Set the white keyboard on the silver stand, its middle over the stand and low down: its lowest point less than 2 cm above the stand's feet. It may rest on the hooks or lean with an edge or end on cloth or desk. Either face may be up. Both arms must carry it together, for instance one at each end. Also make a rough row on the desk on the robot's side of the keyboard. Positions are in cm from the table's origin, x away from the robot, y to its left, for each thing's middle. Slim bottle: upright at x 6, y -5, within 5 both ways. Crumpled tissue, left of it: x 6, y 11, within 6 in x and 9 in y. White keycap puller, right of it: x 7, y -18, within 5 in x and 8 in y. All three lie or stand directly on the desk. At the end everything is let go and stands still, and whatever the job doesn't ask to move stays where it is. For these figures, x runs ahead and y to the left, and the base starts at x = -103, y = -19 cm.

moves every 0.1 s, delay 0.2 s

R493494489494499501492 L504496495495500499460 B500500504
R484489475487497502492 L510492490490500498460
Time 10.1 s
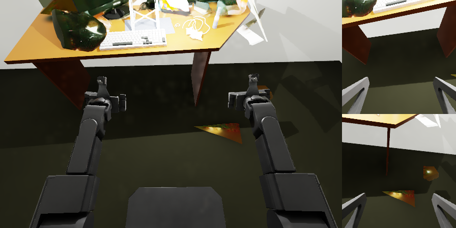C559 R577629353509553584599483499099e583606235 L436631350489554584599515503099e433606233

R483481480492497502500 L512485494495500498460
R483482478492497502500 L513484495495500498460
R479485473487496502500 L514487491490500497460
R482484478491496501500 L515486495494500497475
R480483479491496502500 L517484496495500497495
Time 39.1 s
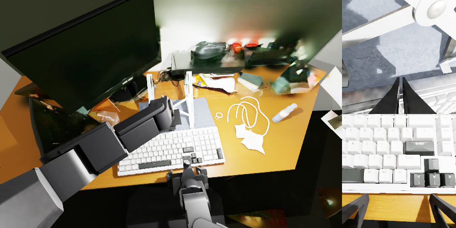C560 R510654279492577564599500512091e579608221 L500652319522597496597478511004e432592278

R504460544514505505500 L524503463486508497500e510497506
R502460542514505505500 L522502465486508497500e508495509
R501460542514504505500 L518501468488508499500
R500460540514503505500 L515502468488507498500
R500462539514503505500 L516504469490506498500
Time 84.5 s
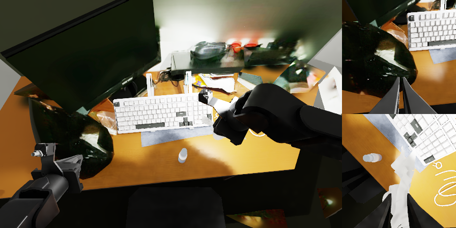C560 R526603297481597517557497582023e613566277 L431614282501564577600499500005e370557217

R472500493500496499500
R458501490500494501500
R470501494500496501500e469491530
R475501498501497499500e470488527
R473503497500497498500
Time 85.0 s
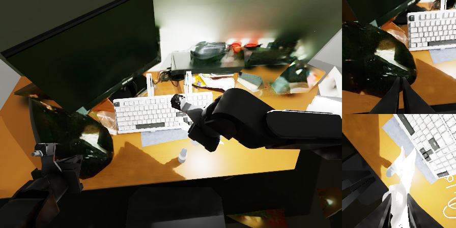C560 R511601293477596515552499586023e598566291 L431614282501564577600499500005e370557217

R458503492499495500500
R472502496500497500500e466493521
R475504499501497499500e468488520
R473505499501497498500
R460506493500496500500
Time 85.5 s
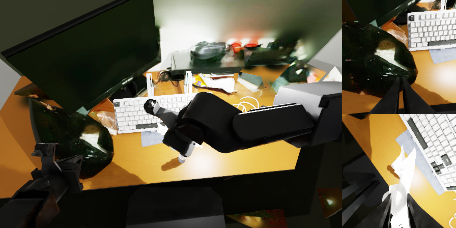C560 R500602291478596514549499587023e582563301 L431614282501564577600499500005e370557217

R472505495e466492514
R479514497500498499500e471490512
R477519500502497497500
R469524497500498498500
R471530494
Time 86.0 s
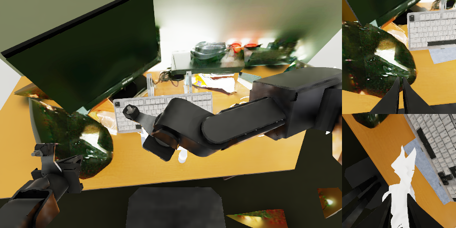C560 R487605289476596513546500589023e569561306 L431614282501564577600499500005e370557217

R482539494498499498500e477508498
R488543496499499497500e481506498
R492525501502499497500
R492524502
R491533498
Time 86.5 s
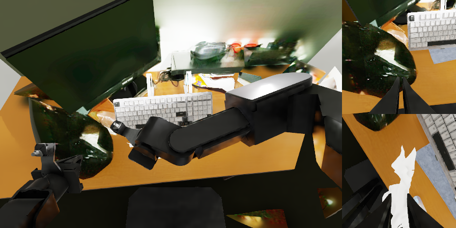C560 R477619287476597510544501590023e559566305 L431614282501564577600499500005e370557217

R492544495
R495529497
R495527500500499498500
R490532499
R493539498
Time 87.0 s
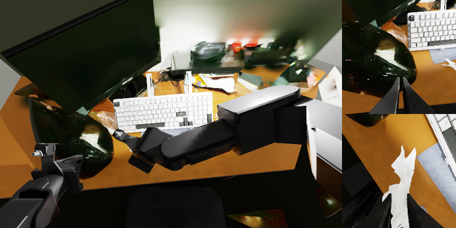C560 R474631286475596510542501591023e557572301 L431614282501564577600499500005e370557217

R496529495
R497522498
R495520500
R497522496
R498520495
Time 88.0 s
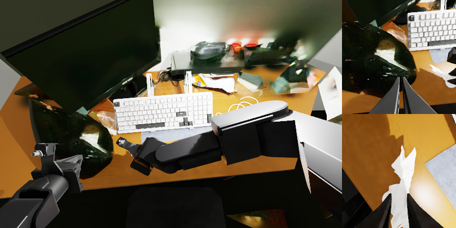C560 R472648287476596511543501590023e554579296 L431614282501564577600499500005e370557217

R498512495
R498510496e497507494
R498507496e498506495
R497504497
R497502501
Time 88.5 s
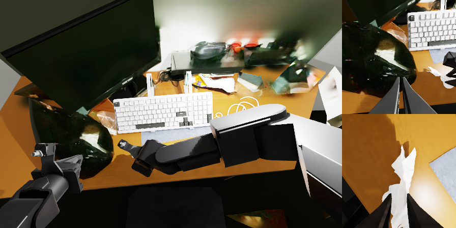C560 R472652285476597509542501591023e554580295 L431614282501564577600499500005e370557217

R497501502
R497501502
R497501501
R497502501
R497502501
R497502501
R497501501
R497501501
R497501500
R497501500
R497501500
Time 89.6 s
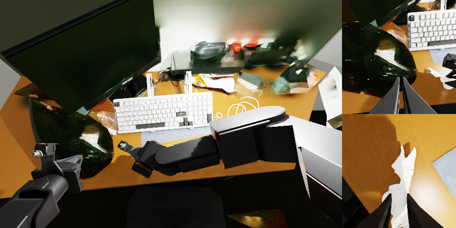C560 R472652286477597510542501591023e554581295 L431614282501564577600499500005e370557217

R497501500
R497501500
R498501499
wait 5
R500501499500500500540
R500501499500500500540
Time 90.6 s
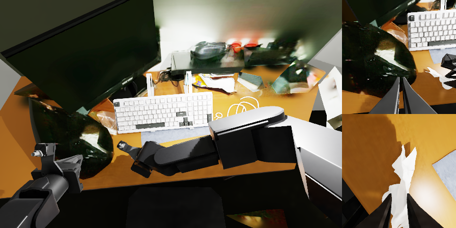C560 R471653286477597510542501591023e553581294 L431614282501564577600499500005e370557217

R501502501500500500540
R500502502501499501538
R500503502501500500526
R501504501500500500510
R500502501
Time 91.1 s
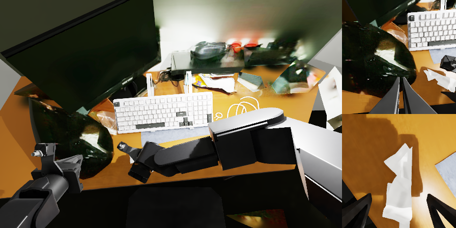C560 R471654285476597510542501591092e553582294 L431614282501564577600499500005e370557217

R501500501
R501494501
R501489501
R500480502
R499472501
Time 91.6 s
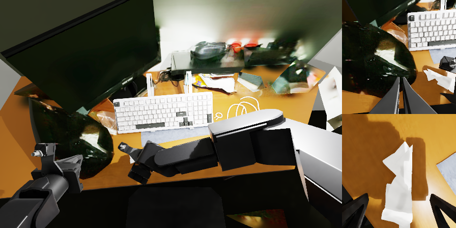C560 R472655285477597510543501590093e553581294 L431614282501564577600499500005e370557217

R498464505
R498460505
R498472503e506493506
R499486503e505498501
R503496503
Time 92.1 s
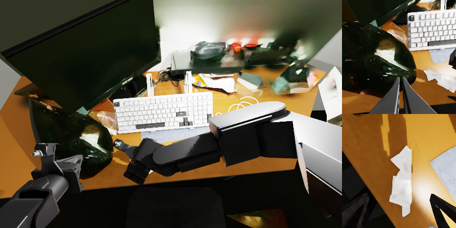C560 R470642284476597510542501591093e553578297 L431614282501564577600499500005e370557217

R505498502
R505498502
R504498502
R504498502
R504498502
R504498502
R504498502
R504498502
R503497501
R501497501
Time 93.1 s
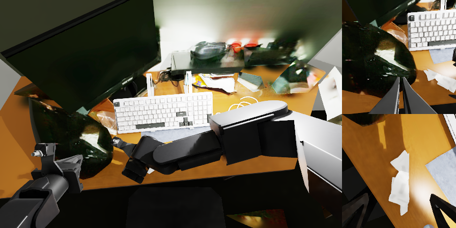C560 R471642285476597510542501591093e554578297 L431614282501564577600499500005e370557217

hold
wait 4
R513483508500496500495
R524466516500492501495
R532454526502491502492
R530453526502491502492
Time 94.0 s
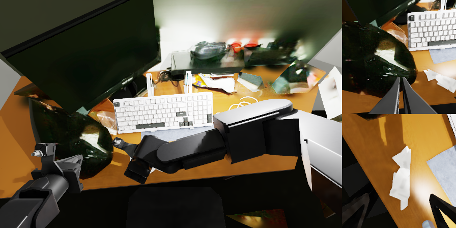C560 R475636286475597507536503593088e560573299 L431614282501564577600499500005e370557217

R528455518500490502492
R528455519501491502492
R533460525502491502492e545464503
R536465526501490502492e547464497
R536477526501492502492
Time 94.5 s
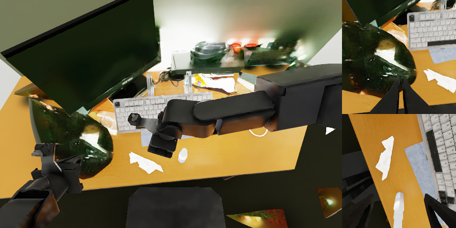C560 R491615297471596502517503599072e580555305 L431614282501564577600499500005e370557217

R532484526502492502492
R530490523500491501492
R531496528501493500492
R534499532502495500492
R534501529501494500492
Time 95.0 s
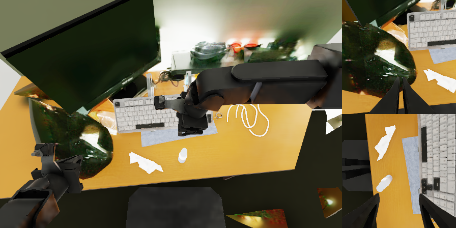C560 R507607305467594496496503600056e598541303 L431614282501564577600499500005e370557217

R536502530501494499492
R535502531501494499493
R536504530501495498500e512491493
R537505529501495498500e511494493
R535503530501495501500
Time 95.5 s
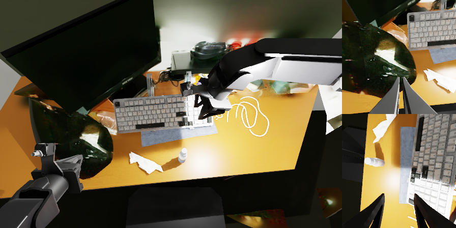C560 R522606315467594489477503597043e606534299 L431614282501564577600499500005e370557217

R535503530501495500500
R535505532501494500500
R533507531501493500500
R532510529501494500500
R524518524501496501500
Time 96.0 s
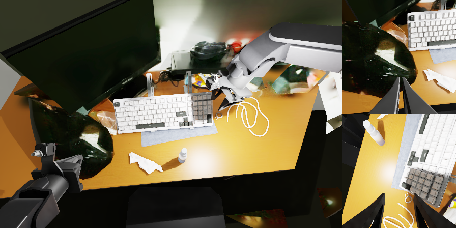C560 R539608325467593484459502591043e609533297 L431614282501564577600499500005e370557217

R519527518499499501500
R515533511497498500500
R507534509
R503535508499500501500
R505538504499498500500
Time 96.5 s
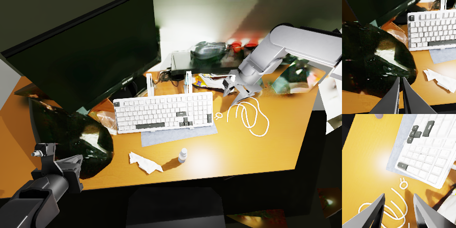C560 R551619335467593483453499588043e608538297 L431614282501564577600499500005e370557217

R505540501e481510510
R505542500498498498500
R506541499498497497500
R503529497497500498500
R502524497
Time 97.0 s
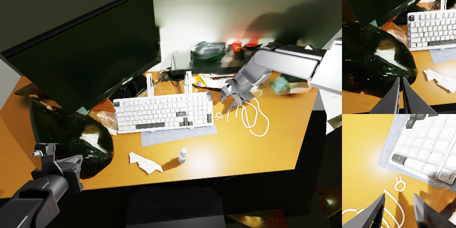C560 R552636338466592483450498586043e602543300 L431614282501564577600499500005e370557217

R500522499
R499523497
R499521495
R500517497
R500514498
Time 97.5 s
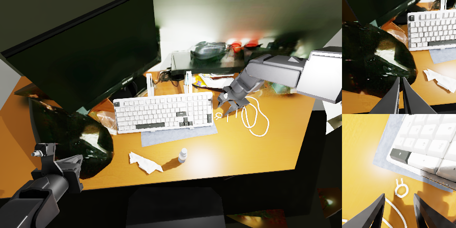C560 R552644337466592482451499587043e597548302 L431614282501564577600499500005e370557217

R499513498
R499514497
R499514496
R499513496
R499510497
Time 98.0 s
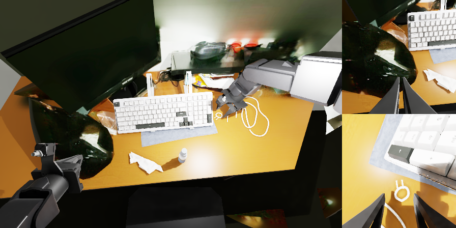C560 R553648337466592482451499587043e595550302 L431614282501564577600499500005e370557217

R499507497
R499506497
R499505497
R499505497
R499505497
R499505497
R499505497
R499505498
R499503499
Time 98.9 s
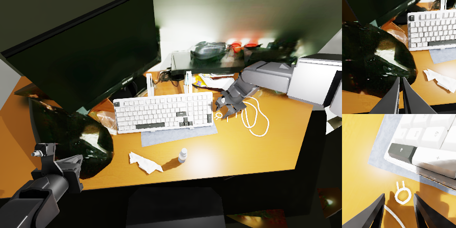C560 R552650337467593481451500587043e593551302 L431614282501564577600499500005e370557217

hold
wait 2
R501505501
R501508502
R501510501
R501506501
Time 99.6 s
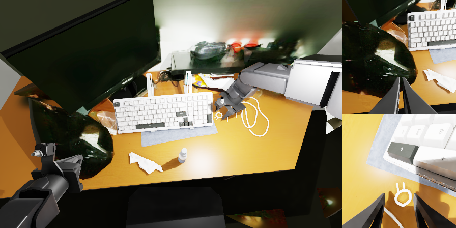C560 R552652337467593481450500587043e592552303 L431614282501564577600499500005e370557217

R502505501
R502506501
R501508500
R500508498
R500505499
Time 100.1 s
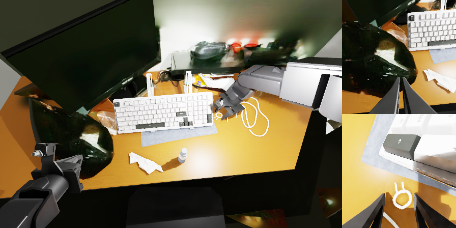C560 R553655338467593481450500587043e589554303 L431614282501564577600499500005e370557217

hold
hold
hold
hold
R500500500500499500495
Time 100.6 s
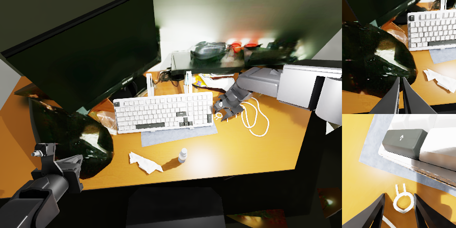C560 R553657337467593481451500587043e588555303 L431614282501564577600499500005e370557217

R500500500500499500495
R500499500500500500492
R500500499500500500492
R500499499500500500492
R500499499500500500492
R500499499500500500492
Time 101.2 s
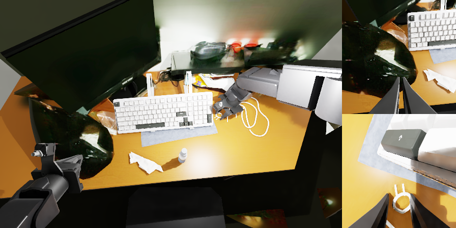C560 R552657338467593482450499587029e588555303 L431614282501564577600499500005e370557217

R501499499499500500492
R501499498499500500492
R500500499500500500495
R500499500500500500495
R500499499500500500506
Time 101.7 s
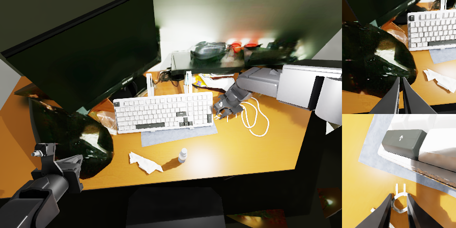C560 R553657338467592481450500587022e588555303 L431614282501564577600499500005e370557217

hold
hold
hold
R502488501
R503477502
R498463493500505502500
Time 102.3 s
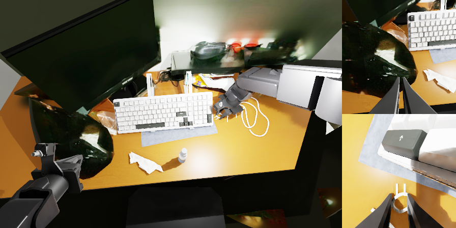C560 R553657337469593480449501586023e591554302 L431614282501564577600499500005e370557217

R497453489502511502500
R490458480503513504500
R484470473502514505500
R486487472499507504500
R489491473500506503500
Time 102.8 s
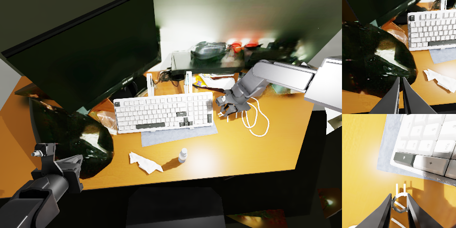C560 R551641330466593488469501595022e606552294 L431614282501564577600499500005e370557217

R488488474502512502500
R490487473501510503500
R491495464499508502500
R487495467501510502500e517513471
R486493464500509503500e516513469
